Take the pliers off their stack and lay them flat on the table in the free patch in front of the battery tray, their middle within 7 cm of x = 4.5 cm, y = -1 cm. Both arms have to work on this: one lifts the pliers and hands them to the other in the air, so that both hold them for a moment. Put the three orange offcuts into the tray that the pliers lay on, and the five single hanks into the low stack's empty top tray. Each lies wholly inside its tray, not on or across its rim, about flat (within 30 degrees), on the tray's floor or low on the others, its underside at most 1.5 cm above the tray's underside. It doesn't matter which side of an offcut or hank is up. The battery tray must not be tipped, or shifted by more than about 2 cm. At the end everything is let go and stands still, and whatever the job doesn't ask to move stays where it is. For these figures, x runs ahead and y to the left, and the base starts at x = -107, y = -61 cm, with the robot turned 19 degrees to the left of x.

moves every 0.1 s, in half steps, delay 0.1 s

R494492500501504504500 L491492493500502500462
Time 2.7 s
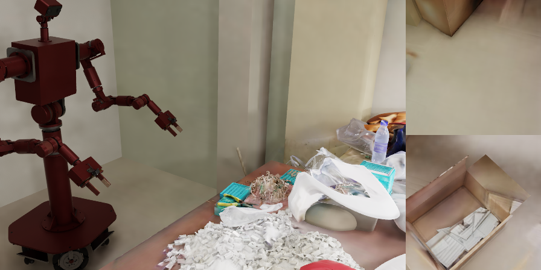C520 R398705632572565474467499406074e278671671 L466708821569568475466500406074e352671869 E500534

R484488504505510507500 L482484492500502500462
R473474508506520511500 L465470479500504500488
R460462508507528514500 L448460470500506500500
R458458507508530516500 L442452464499508498500
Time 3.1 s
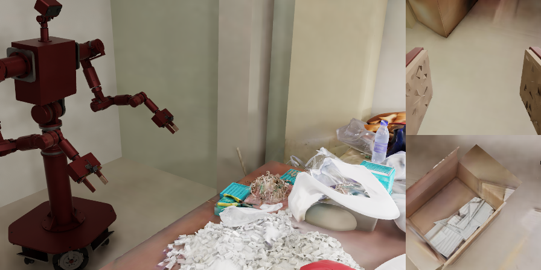C520 R393700633564570469457499410074e281671675 L461702816569567473463500407038e349671868 E500534

R458456507511530517500 L440450460499510498500
R459454509512530515500 L439452461500510500500
R459456509514530514500 L439452461500508500500
R457456510514530514500 L440450458498508501500
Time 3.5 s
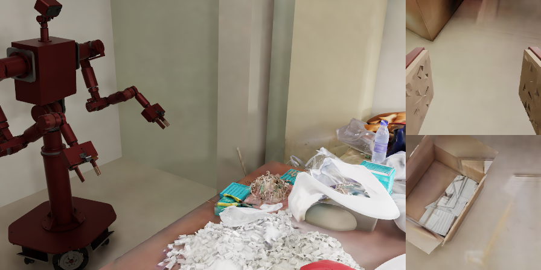C520 R384690634547579461437499422074e291669681 L448691806567566467456500410038e344672865 E500534

R459454509514530514500 L440450460497508499500
R459454509516530513500 L440450460499508498500
R459454509515530512500 L439450461500508500500
R457454510517530511500 L439450461500510500500e504498488
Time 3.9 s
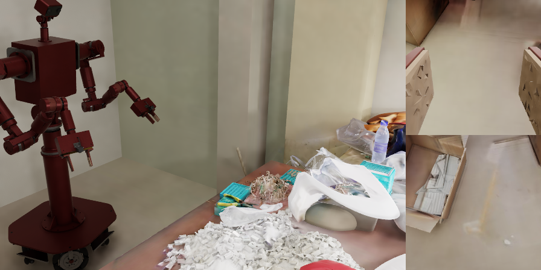C520 R375679635530587461421499438074e304664682 L434680796565566462450500414038e340672860 E500534

R457454510516530509500 L440450458500510500500e511496490
R459454511518530508500 L440450458499508498500
R459454511518530508500 L442448460499508498500
R459452511517532506500 L440450460500510500500e515492471
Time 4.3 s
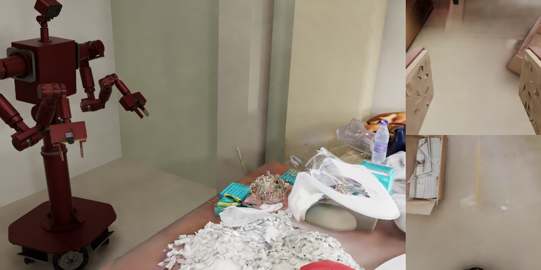C520 R366669636515593466409499458074e314657680 L421669786563565457443501418037e341671855 E500534

R461452510519532506500 L442450458498510501500e524490472
R461454510519530506500 L442452459500508500500
R461456510518528504500 L446452463499508498500
R471468509513520501500e531468508 L462466473e522490479
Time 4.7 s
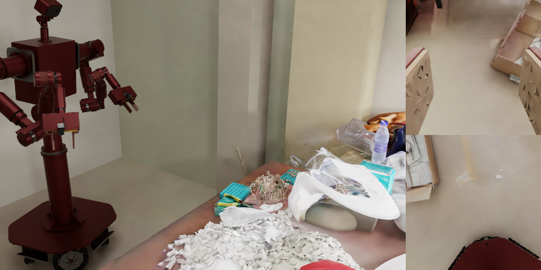C520 R357658638504597477402499479074e323649676 L408658776560565453437501422037e343669847 E500534

R482480504509514501500e525476523 L477480485498502501500e532492495
R492492507506508500500 L490492495
R498498505
R500502504 L502502506
